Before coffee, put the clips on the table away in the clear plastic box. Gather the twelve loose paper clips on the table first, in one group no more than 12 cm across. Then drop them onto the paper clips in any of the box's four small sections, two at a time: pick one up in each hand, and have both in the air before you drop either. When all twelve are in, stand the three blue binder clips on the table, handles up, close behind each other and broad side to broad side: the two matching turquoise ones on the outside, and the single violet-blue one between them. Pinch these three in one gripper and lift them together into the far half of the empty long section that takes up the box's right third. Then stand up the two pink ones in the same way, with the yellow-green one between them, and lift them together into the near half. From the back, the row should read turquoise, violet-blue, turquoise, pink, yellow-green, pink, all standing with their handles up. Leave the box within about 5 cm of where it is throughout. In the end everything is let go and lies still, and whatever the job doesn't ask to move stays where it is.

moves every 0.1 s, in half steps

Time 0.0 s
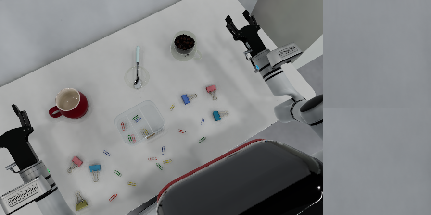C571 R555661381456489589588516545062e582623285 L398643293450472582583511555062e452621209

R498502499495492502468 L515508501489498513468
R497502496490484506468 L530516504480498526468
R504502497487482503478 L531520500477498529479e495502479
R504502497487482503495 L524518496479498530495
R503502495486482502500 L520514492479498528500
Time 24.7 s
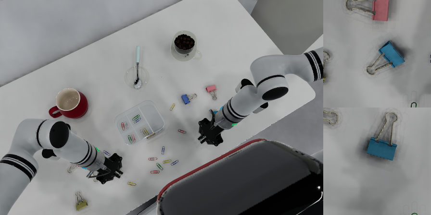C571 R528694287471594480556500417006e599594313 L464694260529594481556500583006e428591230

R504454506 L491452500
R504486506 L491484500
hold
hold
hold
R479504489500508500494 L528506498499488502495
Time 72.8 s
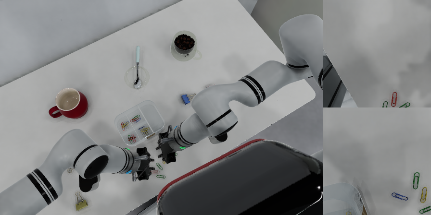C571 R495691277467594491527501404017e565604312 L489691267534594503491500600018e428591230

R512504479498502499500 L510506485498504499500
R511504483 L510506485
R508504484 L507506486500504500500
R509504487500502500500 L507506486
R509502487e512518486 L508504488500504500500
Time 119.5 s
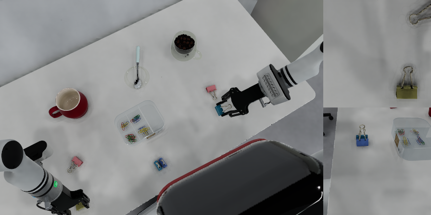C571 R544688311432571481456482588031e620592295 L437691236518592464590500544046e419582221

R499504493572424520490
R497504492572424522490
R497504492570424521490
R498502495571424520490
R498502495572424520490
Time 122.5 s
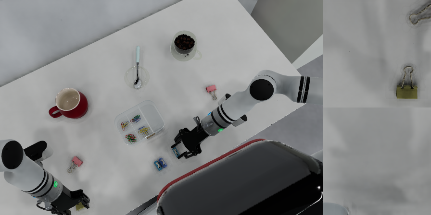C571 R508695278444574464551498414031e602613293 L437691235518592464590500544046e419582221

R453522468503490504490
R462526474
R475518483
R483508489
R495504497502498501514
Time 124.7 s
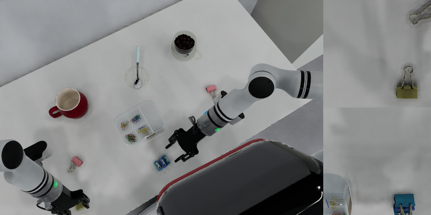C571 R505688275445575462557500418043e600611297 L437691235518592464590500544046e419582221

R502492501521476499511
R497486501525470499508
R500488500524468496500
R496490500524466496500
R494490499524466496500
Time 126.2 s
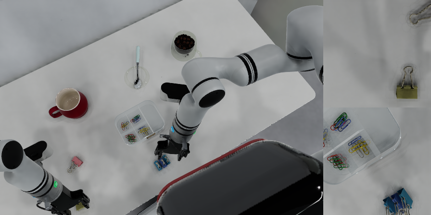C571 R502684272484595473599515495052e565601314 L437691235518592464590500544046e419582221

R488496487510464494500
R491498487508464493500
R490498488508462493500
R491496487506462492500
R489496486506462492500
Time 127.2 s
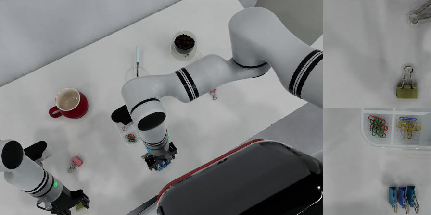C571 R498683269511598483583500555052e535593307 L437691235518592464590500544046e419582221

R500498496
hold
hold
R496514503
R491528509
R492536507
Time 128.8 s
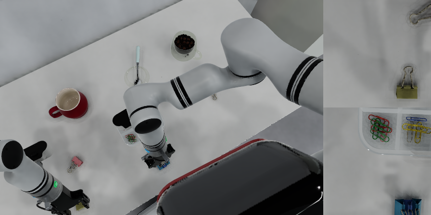C571 R497693269512598483583500556016e534595304 L437691235518592464590500544046e419582221

R499500502500500500484
R499500502500500500484
R498494499
R498488499
R500468500
R502452501
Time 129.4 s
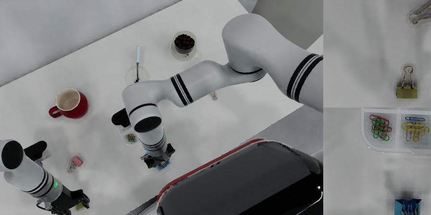C571 R497689269512598482583500556016e534593305 L437691235518592464590500544046e419582221

R500436504
R499428506
R499456506e496464516
R500486504e496480507
hold
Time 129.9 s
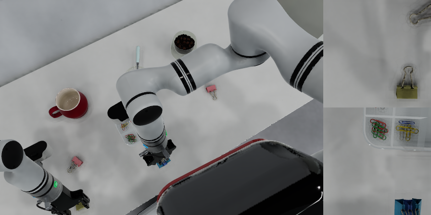C571 R497679270512598483583500556016e533586308 L437691235518592464590500544046e419582221

hold
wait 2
R496500513500516500490
R490502529500532500490
R489502539500538500490
R489500539500540500490
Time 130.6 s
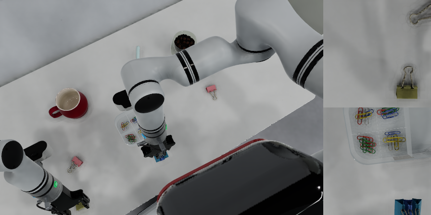C571 R495679274508598481593500537016e537586311 L437691235518592464590500544046e419582221

R489500539500540500490
R489502539500538500490
R489502539500538500490
R489500539500540500490
R489500539502540501490
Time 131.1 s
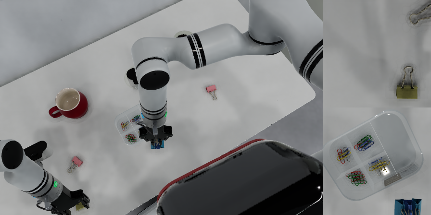C571 R492679283501598479600499502016e542587314 L437691235518592464590500544046e419582221

R489500539502538501490
R489500539500536500490
R489500539500538500490
R491500540500540500490
R489500539500538500490
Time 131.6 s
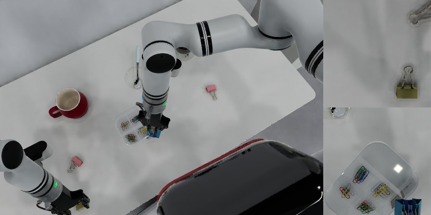C571 R490678291495598480596499472016e546587317 L437691235518592464590500544046e419582221

R491502540502538501490
R490502538502538501490
R492500538500538500490
R489500539500538500490
R490502542500538500490
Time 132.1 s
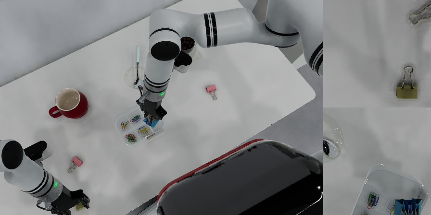C571 R487678302487598483578499438016e549587318 L437691235518592464590500544046e419582221

R489504539500538500490
R491506540502538501490
R490506538502538501490
R492512534500530500490
R492518530500524500490
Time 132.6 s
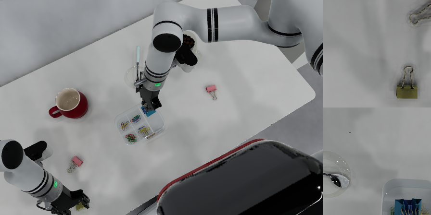C571 R484680311483598489555500416016e551588318 L437691235518592464590500544046e419582221

R496526513500512500490
R500532500
R503540495
R502546496
R500540496
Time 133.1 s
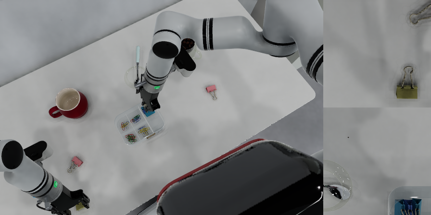C571 R484688313482598489552500415016e550592316 L437691235518592464590500544046e419582221

R503534495
R503522495
R502516496
R501510498500500500514
R501506498500500500514
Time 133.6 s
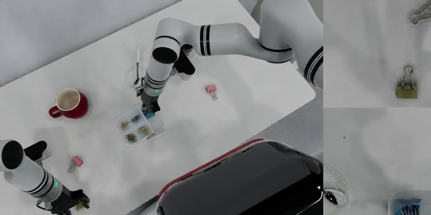C571 R484692312482598489552500415022e549594315 L437691235518592464590500544046e419582221

R503500499500500500512
R501496498
R503480499
R504464502
R501442503
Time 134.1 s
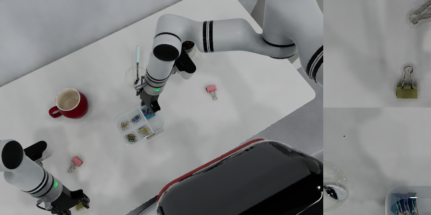C571 R484688311482598489552500415028e550592316 L437691235518592464590500544046e419582221

R502430505
R502454505
R503486508
hold
hold
hold
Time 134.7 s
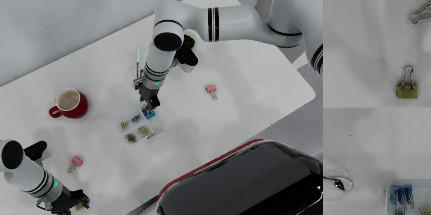C571 R484679312482598489552500415028e552587319 L437691235518592464590500544046e420583222

R521506502509488500517 L493524510
R543510504521476502517 L488550519498502499500
R552514508525472504511 L498554513
R552512512525472504500 L511544505
R552512512526474502500 L506526501501502498460
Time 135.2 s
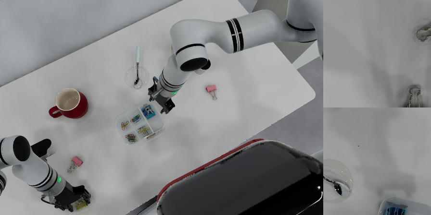C571 R494682312481598503569516429045e560587321 L435701238518591463590500543040e425589226

R551512510526472502500 L504512497500500500460e505518494
R551512510527472500500 L501504498500500500467
R551510510527472500500 L502502496500500500470
R550510507526472497500 L501484498500500500470
R552510508527474495500 L501466498500500500470
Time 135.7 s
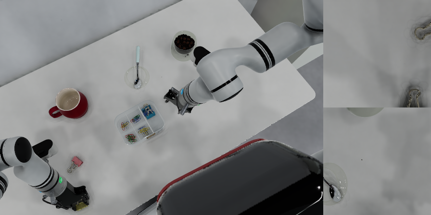C571 R507685314479596521584528454045e568589322 L436700238518591463590500543031e424590225

R550510507527474495500 L497444501
R547510505525474495500 L496430504
R528508503515484496500 L494448504
R529508501515484496500e532540480 L494478504
R539508502523476494500e543552472 L498494504
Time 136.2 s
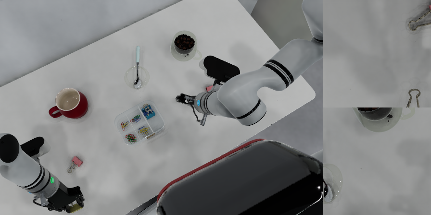C571 R516687316478591534592531476045e573593320 L435690237517591463590500543031e420583222

R555516496525478490500 L500498504
R550514498525476490500 L501498503
R545510500525476490500 L501498503
R545510500526476488500e561554450
R548512497524478487500e588564427
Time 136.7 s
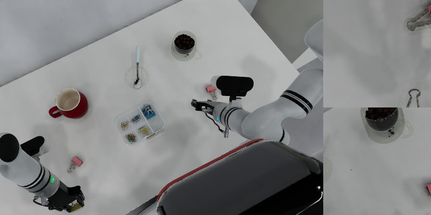C571 R530690318477582552597522509045e583604311 L435689238518591464590500543031e420583222

R558516495522482487500
R538512496513492493500
R530510495511494492500
R525506499515488492500e549522442
R531510495513490491500e553518439
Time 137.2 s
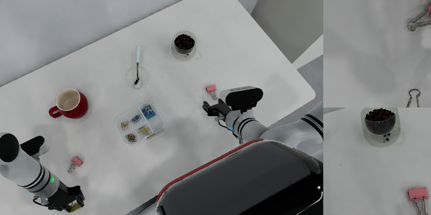C571 R539692318477576561597510523045e598612297 L435689238517591464590500543031e420583222

R524508496507494495500
R515506496506496496500
R513504500507494495500e524506465
R516504499507494495500e527506460
R515504496506496496500
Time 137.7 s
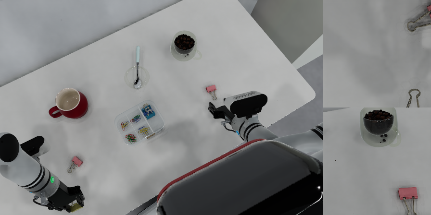C571 R543693318477573564596505528045e604613290 L435689238517591464590500543031e420583222

R514504498507496495500
R512504499507496495500e520504465
R509502500506496496500e523502458
R507504495
R502502496
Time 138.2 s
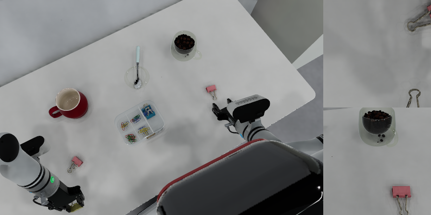C571 R546694318478571567595499531045e608613283 L435689238517591464590500543031e420583222

hold
hold
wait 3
R490506529 L516502508508508488490
R481512555 L533504519518518478490
R483506543 L526504511513510484490
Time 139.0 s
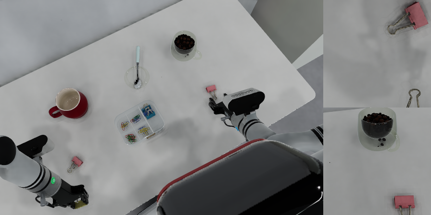C571 R543695324478570568595500531045e606614286 L439690240523592468593489536031e419583220

R486508542e503500495 L522504509513508487490
R481516555e500502496 L529504514518514482490
R488518543 L528504512514512485490
R488524519 L530504512517512484490
R491530513 L539504520523518480490
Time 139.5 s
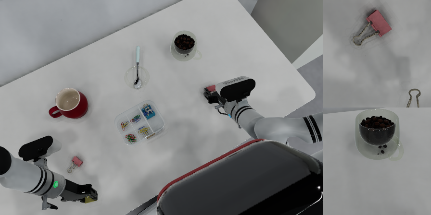C571 R541699334478571567595499531045e605614287 L446690244532592479594472520031e418585214

R494520508497500501460 L542504519526518479490
R494506504499498502460e504506484 L544504520527518478490
R496500500500498500467e508504479 L543504517529518478490
R503502495498500499469 L545504518529518481490
R500484496499502502469 L545502518529518483490
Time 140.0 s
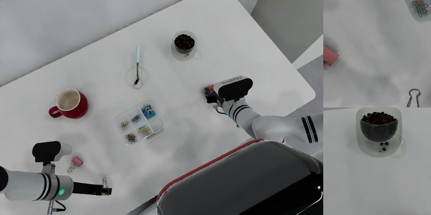C571 R540700334478571567595500532031e605615285 L456691249546589495588454492031e418590206

R501466498499502502469 L546502521531516482490
R504444502 L546502521530516484490
R506432505 L546504516528514485490
R506452505 L531502513519508489490
R506482505 L530502512521508490490
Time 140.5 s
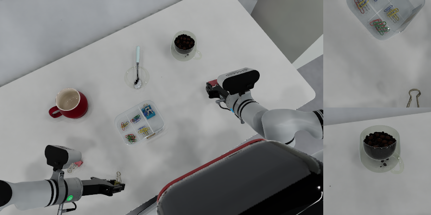C571 R539689334477571567595501531031e608612287 L465691253556582509580449468031e421596199

R505498503 L535502520530514490490
L547504519533514487490
R501498503 L547504519533514487490
R501498503 L546504521535512488490
L546504521534512490490
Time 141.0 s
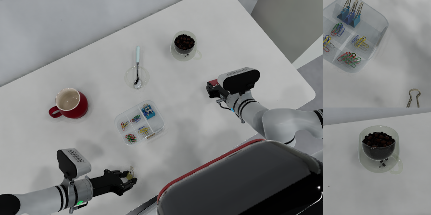C571 R540689334478571567595501531031e608612287 L475692258565572524569458441031e427604194

L547506519534510490490
Re505502489 L547504523536510491490
Re505502489 L547506521535508493490
R499500497 L547506521537508494490
R496500498 L547508519537508494490
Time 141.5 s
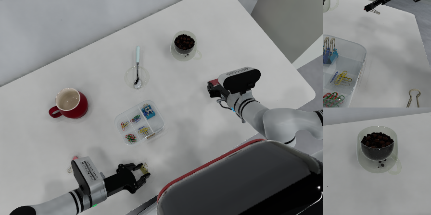C571 R540688335478571567595500531031e608612286 L484694264571558540560479423031e437613192

L547508521537508494490
L547510523538506496490
L547512523538504496490
L546520521521502495490
L545524522503500495490
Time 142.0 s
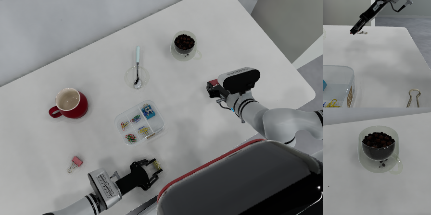C571 R540688335478571567595500531031e608612286 L494698268574545550556500417031e447620199

L530514521
L516508513
L505502507501500498514
L503500504501500498512
L501500503500500500510
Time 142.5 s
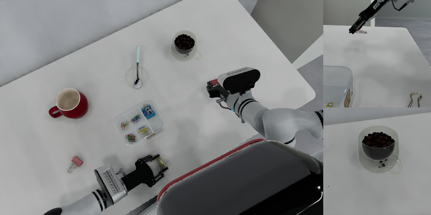C571 R540688335478571567595500531031e608612286 L497700270574545550556500417041e450621205

L503498504
hold
L500502496
hold
L499498497
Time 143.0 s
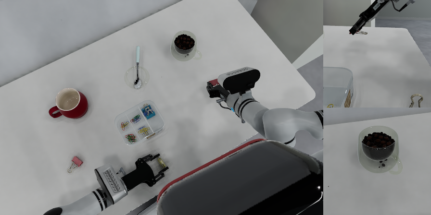C571 R540688335478571567595500531031e608612286 L497700270574544550556500417041e449621204

L498492499
L490476493
L483466489
L483476489
L487482491
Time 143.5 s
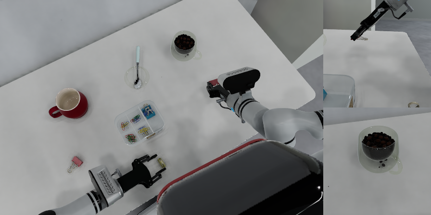C571 R540688335478571567595500531031e608612286 L495694269574544550556500417041e446620196

L493480492
L492480494e479488476
L494484495e480488481
L491484500
L495484497
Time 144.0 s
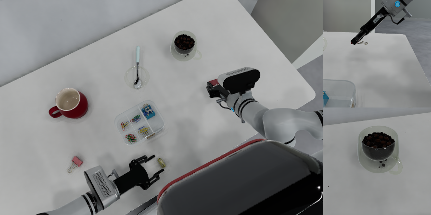C571 R540688335478571567595500531031e608612286 L493690268574545550556500417041e443617191

L496486496
L496486496
L497490496
L499496497
hold
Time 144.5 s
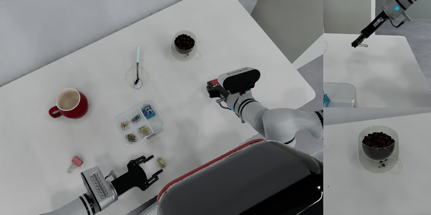C571 R540688335478571567595500531031e608612286 L492687267574545550556500417042e442616189

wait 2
R489504481486506506490 L488500501500500504505
R477506462472512511490 L475500501500500509505
R470506452464514513490 L461502503502500514500
R470506452464516513490 L453502504501502516500
R472504453466518514490 L446502505500502518500
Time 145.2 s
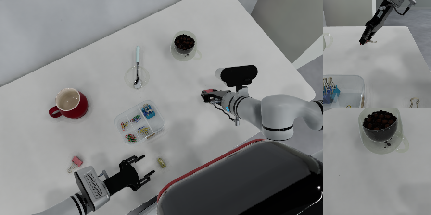C571 R535690325477584550597516517031e606612288 L485688267570552549555505417046e438614188

R472504453467518513490 L443500507502502519500
R470504452467518513490 L441502506504502520500
R470504452467520513490 L441502506502502519500
R470502452467522513490 L443500507501502521500
R470502452467522513490 L442500509501504521500
